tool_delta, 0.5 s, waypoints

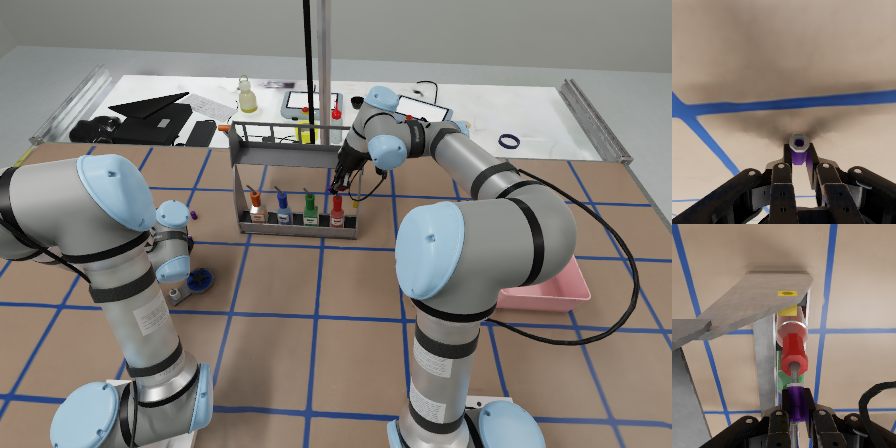R 7 744 733, -35 94 1, -4 0 -100, 16. L -574 931 602, -57 82 8, -13 0 -99, 17. Camera 949, 1 78 63, 100 -1 0

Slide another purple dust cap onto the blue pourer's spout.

R502501501500500500484 L493500493500512500511
